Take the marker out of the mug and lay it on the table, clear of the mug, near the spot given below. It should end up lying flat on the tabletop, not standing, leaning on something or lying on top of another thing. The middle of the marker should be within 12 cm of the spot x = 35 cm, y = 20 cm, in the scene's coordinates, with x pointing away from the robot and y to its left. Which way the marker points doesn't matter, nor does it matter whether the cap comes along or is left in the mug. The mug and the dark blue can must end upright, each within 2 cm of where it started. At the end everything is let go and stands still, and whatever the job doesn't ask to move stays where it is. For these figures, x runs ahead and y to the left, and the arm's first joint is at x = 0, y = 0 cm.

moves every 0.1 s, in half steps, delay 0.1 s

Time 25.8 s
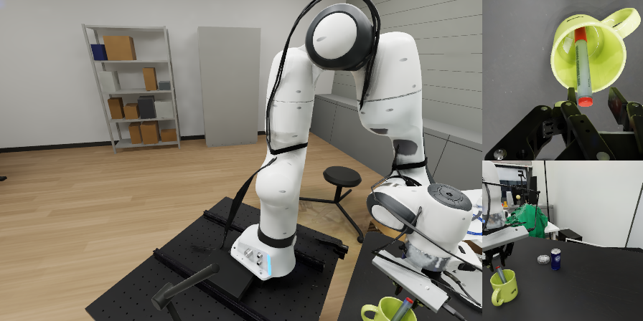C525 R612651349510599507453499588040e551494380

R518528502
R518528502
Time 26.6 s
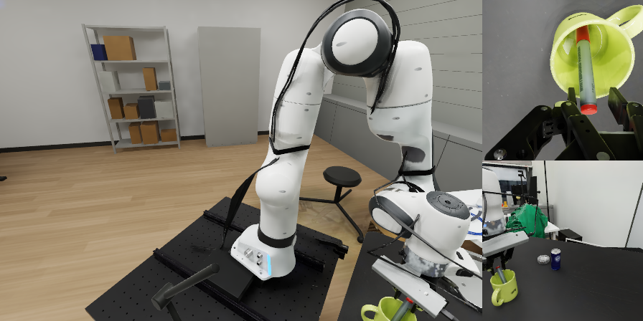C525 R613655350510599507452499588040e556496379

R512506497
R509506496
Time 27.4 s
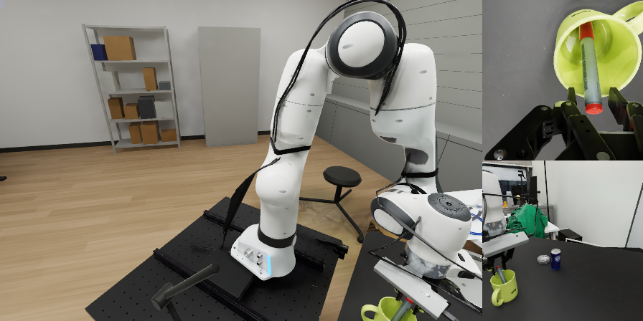C525 R614656350510599506453499588040e558497378

R500498500499500498460
R500498500499500498460
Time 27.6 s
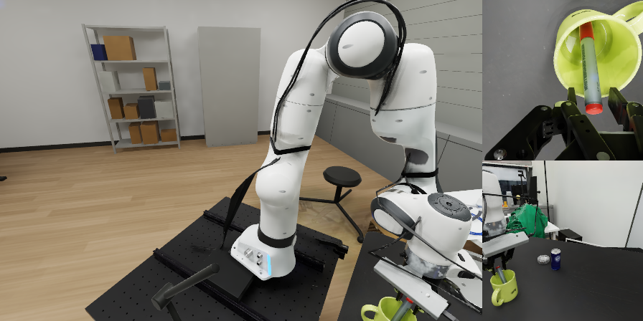C525 R614656349510599506453499588036e558497378

R500498500500500500464
R498498501500500500474
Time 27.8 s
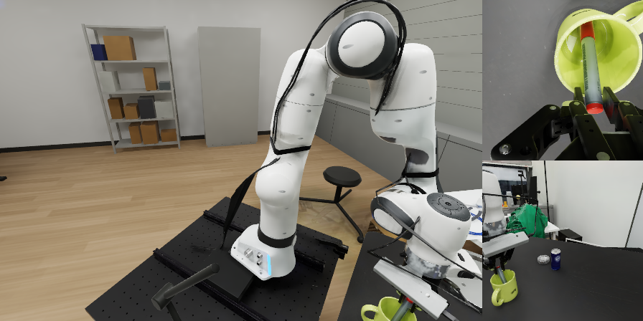C525 R614656349511599506453500588018e558497378

R499492503500500500482
R501486502500500500483
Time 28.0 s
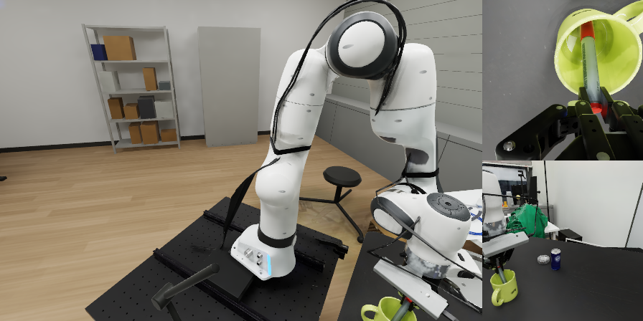C525 R614656349511599506452500588017e558497378

R504466505500500500483
R507446508
R510414513
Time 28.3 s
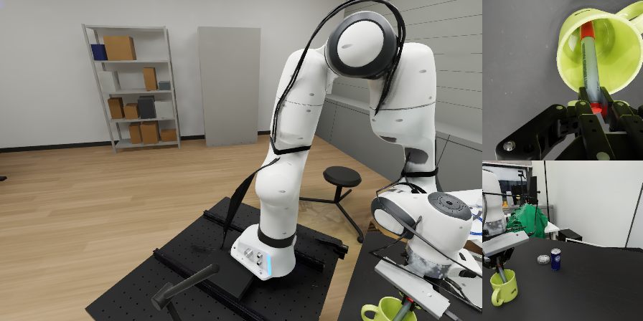C525 R616653348511599505452501588017e556496379

R507388523
R498378529
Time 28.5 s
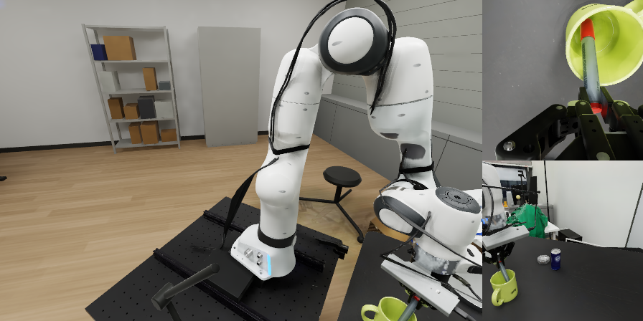C525 R618649348511599505451501587017e551494380

R493378531
R482398526
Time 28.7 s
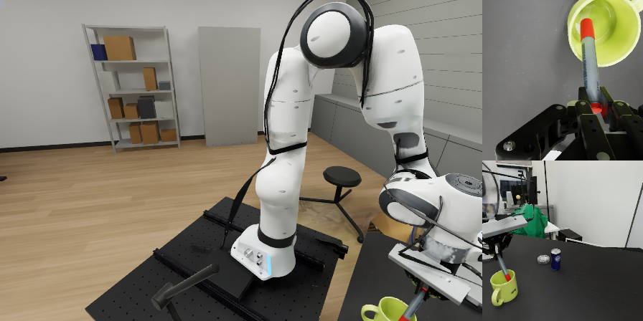C525 R621638350512599506451501587017e540492383

R478420520
R474448515
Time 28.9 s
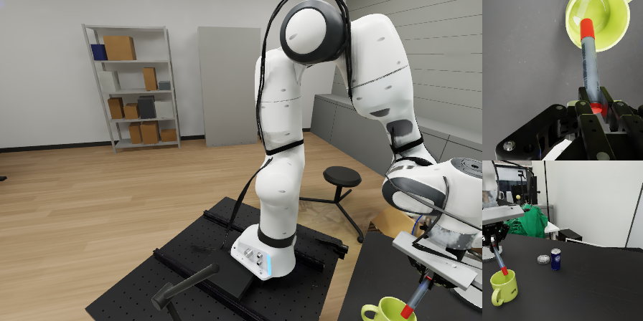C525 R621633351513599506452501587017e535491385

R475468512
R476484510500502506490
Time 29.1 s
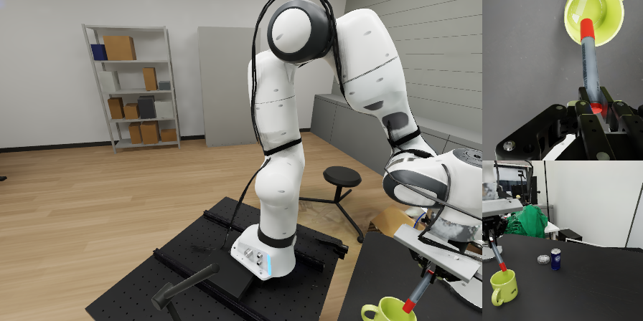C525 R621630351513599506452501588017e532491386

R478492509500502506490
R478496509500502506490
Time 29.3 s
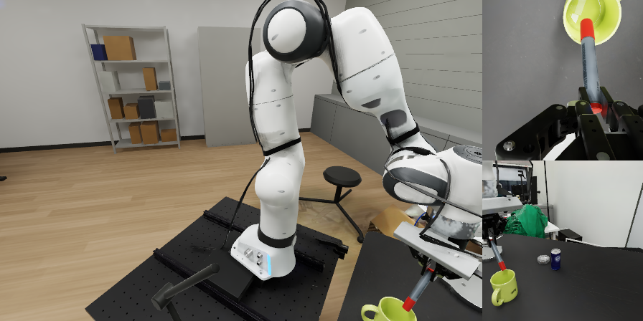C525 R620629351513599506452501588017e531491386

R480498508
R480498508
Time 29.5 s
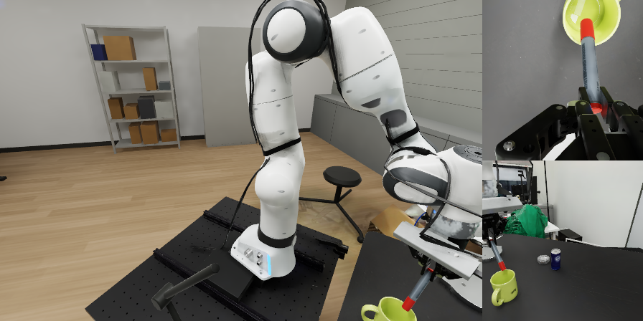C525 R620629351512599506452500588017e530491386

R480498508
R483496507
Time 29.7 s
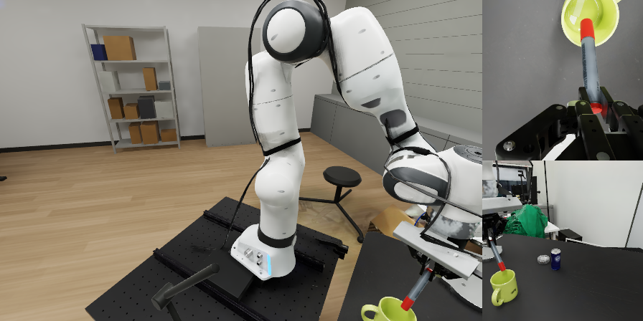C525 R619629352511599506452500588017e530491387

R489496504
R493496503
